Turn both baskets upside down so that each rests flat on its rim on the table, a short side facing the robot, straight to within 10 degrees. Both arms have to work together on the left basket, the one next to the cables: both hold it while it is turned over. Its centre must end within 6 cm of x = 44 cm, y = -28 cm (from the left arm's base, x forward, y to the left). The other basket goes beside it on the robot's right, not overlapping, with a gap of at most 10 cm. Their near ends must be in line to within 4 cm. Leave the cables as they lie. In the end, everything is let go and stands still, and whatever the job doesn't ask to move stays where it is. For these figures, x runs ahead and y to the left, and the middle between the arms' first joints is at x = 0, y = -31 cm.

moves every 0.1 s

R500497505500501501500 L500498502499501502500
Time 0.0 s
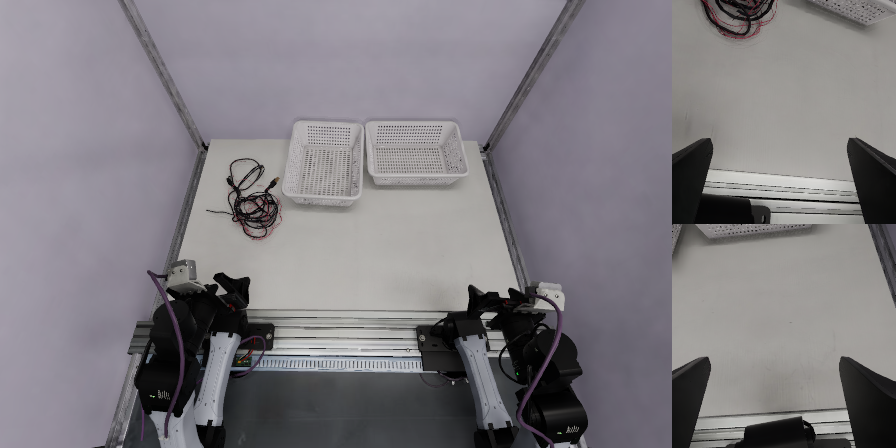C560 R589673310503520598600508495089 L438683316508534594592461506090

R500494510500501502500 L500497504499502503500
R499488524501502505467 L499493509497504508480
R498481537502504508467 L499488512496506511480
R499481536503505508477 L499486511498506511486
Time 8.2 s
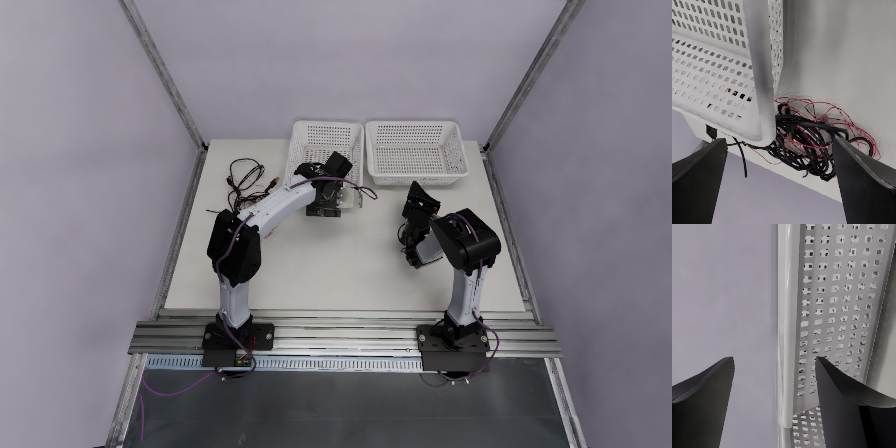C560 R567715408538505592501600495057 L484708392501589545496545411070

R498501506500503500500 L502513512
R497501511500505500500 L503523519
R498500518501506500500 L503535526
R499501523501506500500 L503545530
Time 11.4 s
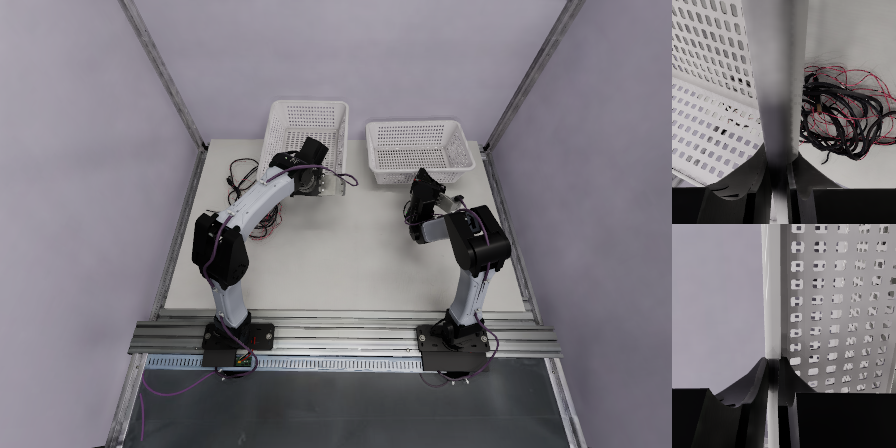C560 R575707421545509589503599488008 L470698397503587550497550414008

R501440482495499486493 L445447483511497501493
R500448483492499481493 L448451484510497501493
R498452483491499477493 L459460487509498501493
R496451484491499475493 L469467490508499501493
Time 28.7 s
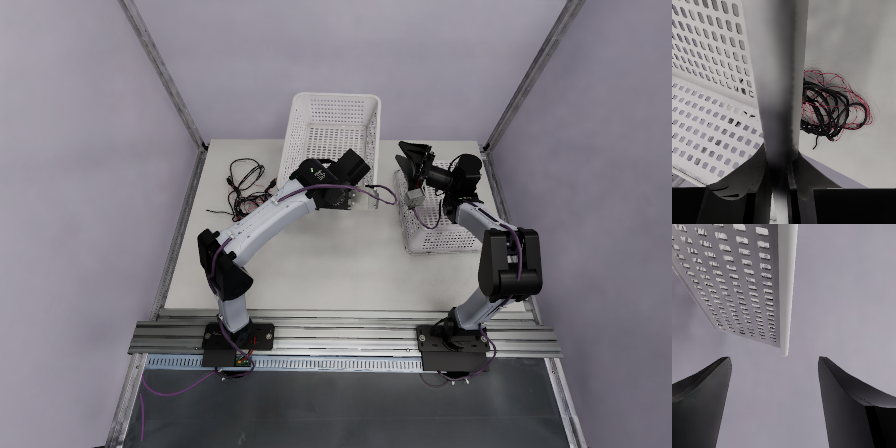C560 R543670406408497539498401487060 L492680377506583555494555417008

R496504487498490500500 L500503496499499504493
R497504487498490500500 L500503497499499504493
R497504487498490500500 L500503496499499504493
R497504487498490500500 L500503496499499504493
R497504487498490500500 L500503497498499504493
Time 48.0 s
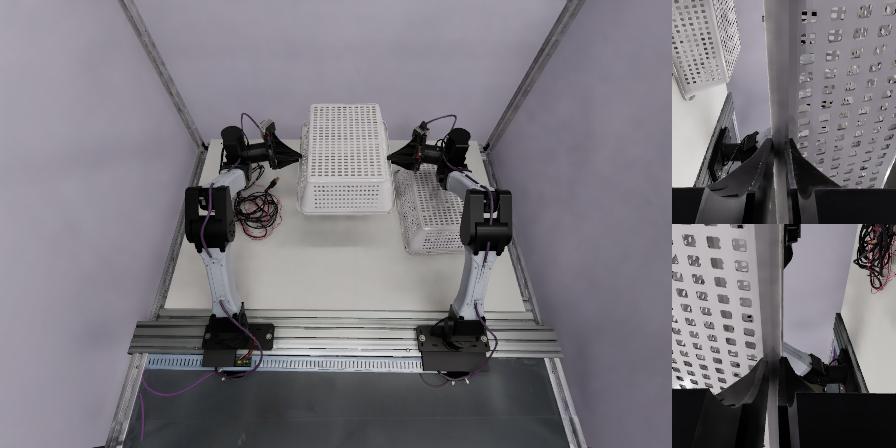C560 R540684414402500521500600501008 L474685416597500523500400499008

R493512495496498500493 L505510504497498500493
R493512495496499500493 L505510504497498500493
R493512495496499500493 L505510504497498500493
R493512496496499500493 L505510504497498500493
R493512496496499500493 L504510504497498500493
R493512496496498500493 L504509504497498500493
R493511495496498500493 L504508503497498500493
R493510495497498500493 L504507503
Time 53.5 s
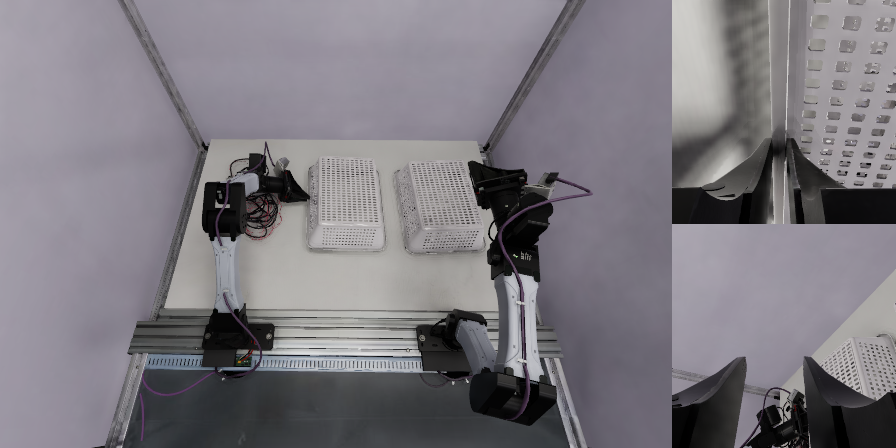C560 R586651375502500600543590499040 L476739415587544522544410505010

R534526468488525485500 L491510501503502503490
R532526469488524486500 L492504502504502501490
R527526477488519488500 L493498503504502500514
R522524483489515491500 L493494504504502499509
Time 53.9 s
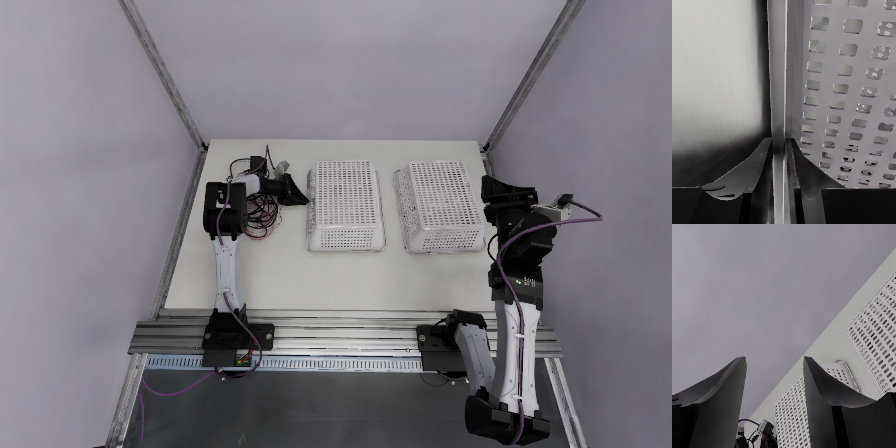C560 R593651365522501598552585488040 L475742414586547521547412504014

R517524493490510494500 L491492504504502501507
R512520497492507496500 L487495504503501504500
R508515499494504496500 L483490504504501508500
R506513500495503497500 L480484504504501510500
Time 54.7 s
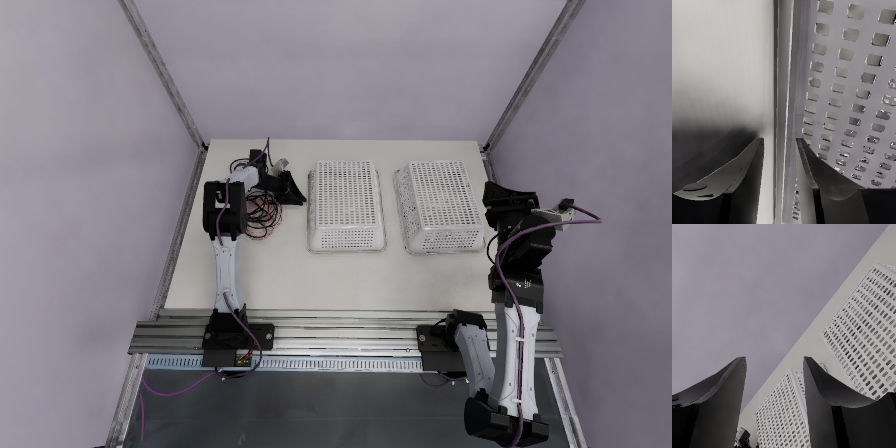C560 R595654363527505596553582481040 L471740413578561518560421507027

R504511501497502498500 L484424499507502499513
R504511501497502498500 L483421497508501497500
R504511501497502498500 L481422495508501496500
R504511501496502498500 L480425492506501495500
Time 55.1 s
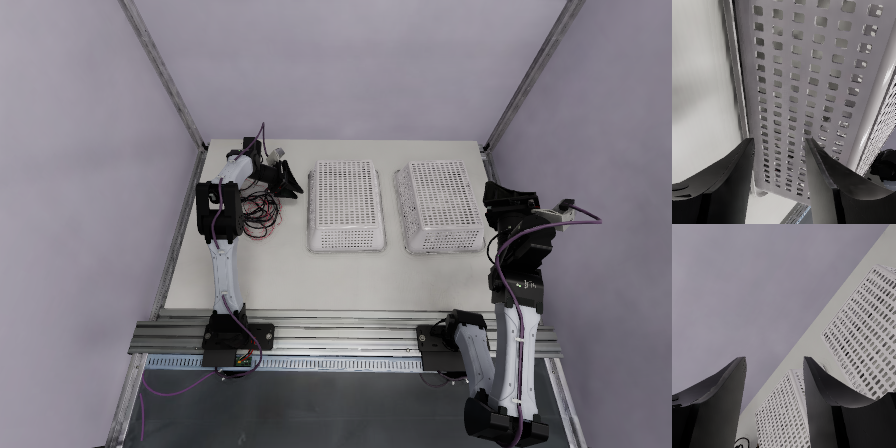C560 R595654363527505596553582481040 L469726412576563518563422506034

R504511502496501498500 L484437495507501495500
R504511502496501498500 L485440494507501495500
R503511502497501498500 L487444493506501494500
R503511502497501498500 L487443494507501494500
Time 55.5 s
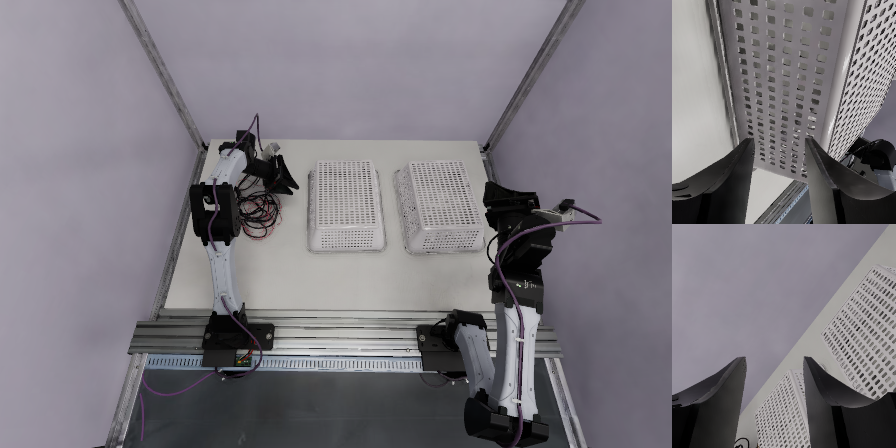C560 R595654363528505596553582480040 L466718410576563517563423507034

R504511502497501498500 L487443496508501494500
R504511502497501498500 L488445496509501494500
R504511502496501498500 L490447496509501494500
R503511502497501498500 L491451496509501494500
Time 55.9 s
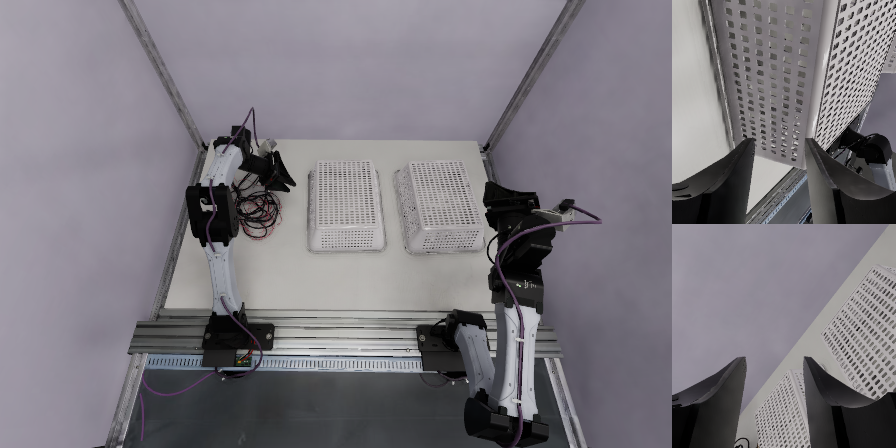C560 R595654363528505596553582480040 L464713409575564516564423507034

R503511502497501498500 L491452497508501494500
R503511502497501498500 L491455499509500493500
R504511502497501498500 L491455499509500493500
R504511502496501498500 L491457498509500493500
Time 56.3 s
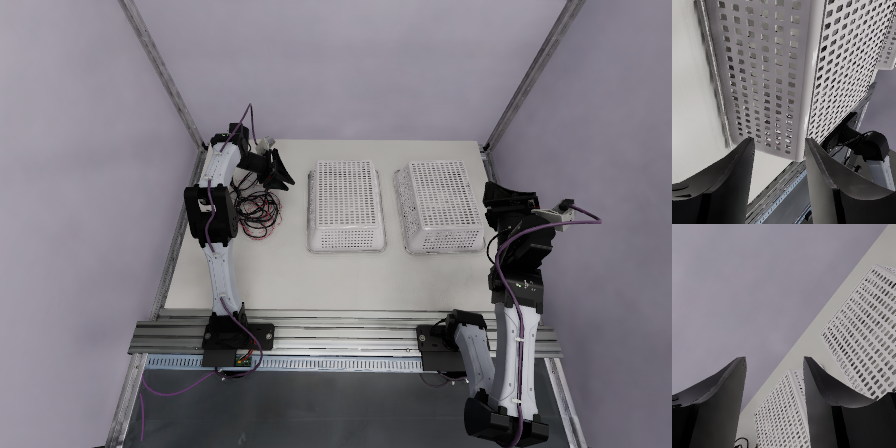C560 R595654363528505596553582480040 L464710408575564517564423507034

R503510502497501498500 L492458498508501493500
R503509501497501498500 L493458499509501493500
R503509501497501498500 L493459500509501493500
R503509501497501498500 L494463500509501493500
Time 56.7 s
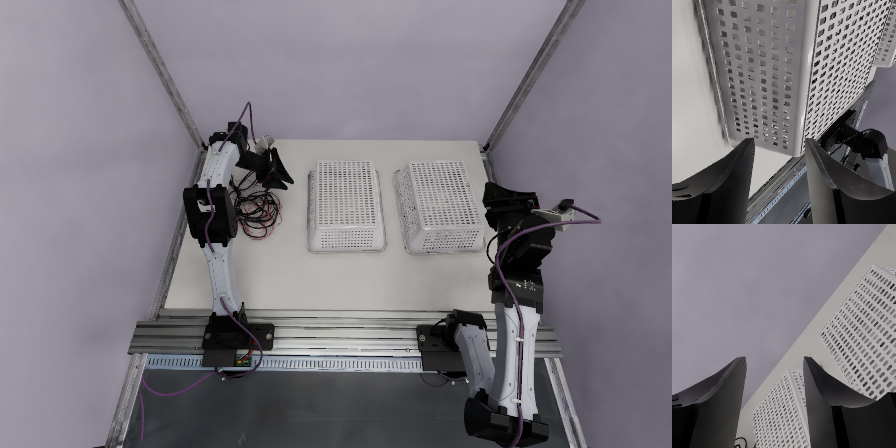C560 R595654363528505596554582480040 L463709408575564516564423507034

R503509501497501499500 L494464500509501493500
R503509502497501499500 L494464501509500493500
R503509501497501499500 L494464501509500493500
R503509501497501499500 L494464501509500493500
R503509501497501499500 L494464501509500493500
R503509502497501499500 L494464501509500493500
R503509501497501499500 L494464501509500493500
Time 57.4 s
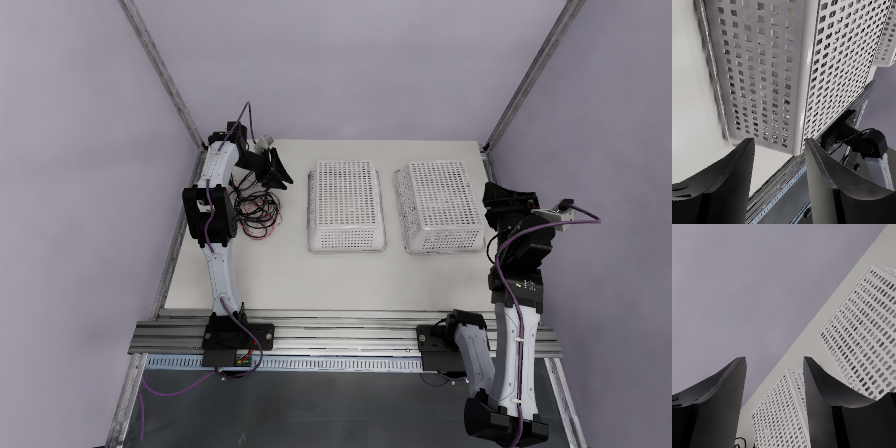C560 R595654363528505596554582480040 L463709408575564516564423507034

R503509501497501499500 L495466500508501493500
R503509502497501499500 L499472500507502494500
R503509502497501499500 L504483499504502495500
R503509501 L506494497500502495500
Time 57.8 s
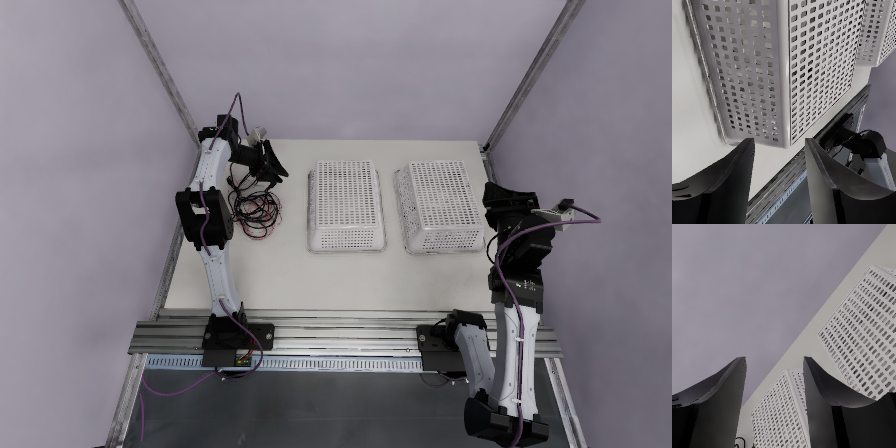C560 R595654363528505596554582480040 L460700409576561523562422501034

R503509501 L506498497499502496500
R503509502 L506498497499502496500
R503509502 L506499497499502496500
R503509502 L506499497499502496500
R503509502 L506499497499502496500
R503509501 L506499497499502496500
R503508501 L506498497499502496500
R502506501 L505499497499502496500
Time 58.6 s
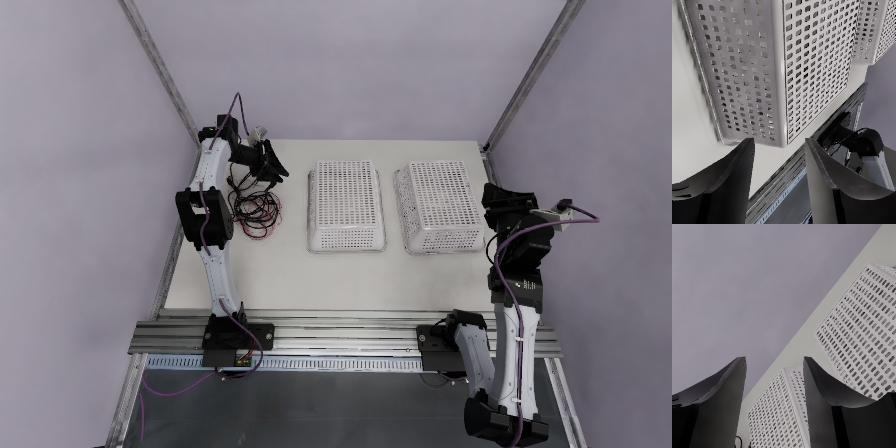C560 R595655363528506596555581479040 L460700409577560522561421500034

R502504501 L504500498499501497500
R501504501 L504501498
R502504501 L503502498
R501504501 L503502498
R502504501 L503503498
R501504501 L503502499
R502504501 L503502499
R501504501 L503502499
R502504501 L503502499
R502504501 L503502499
R502504501 L503502499
R501504501 L503502499
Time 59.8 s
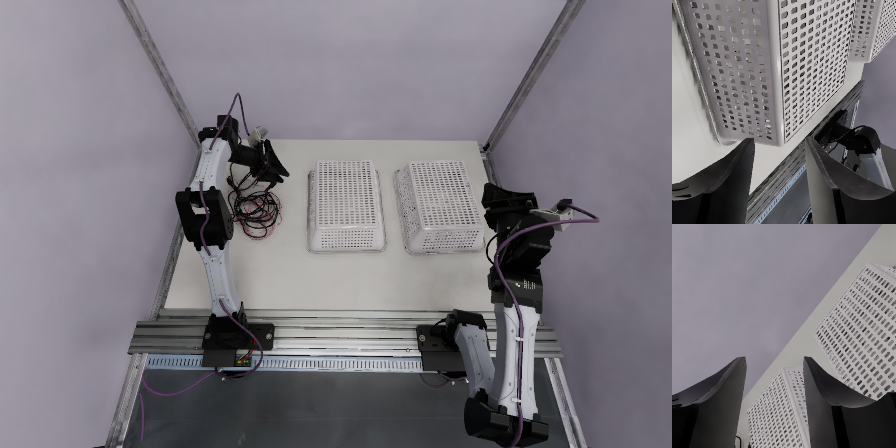C560 R596655363528507596555581479040 L461700408578558522560420500034

R501504501 L502502499
R501504501
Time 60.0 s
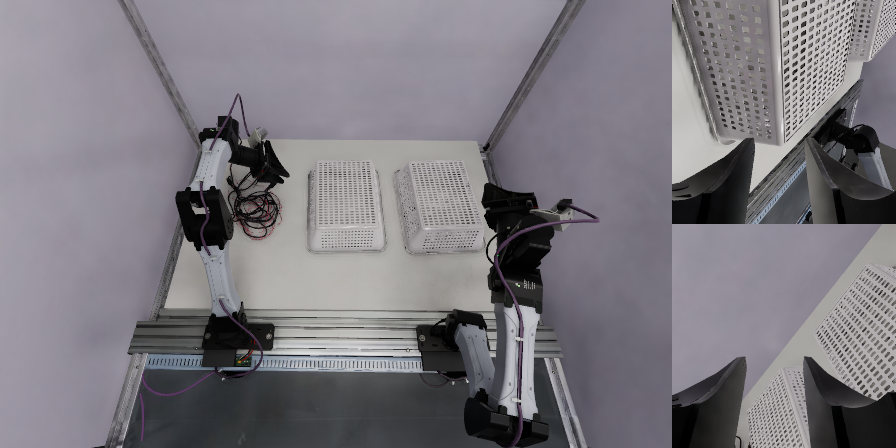C560 R596655363528507596555581479040 L461700408579558521559420501034

done
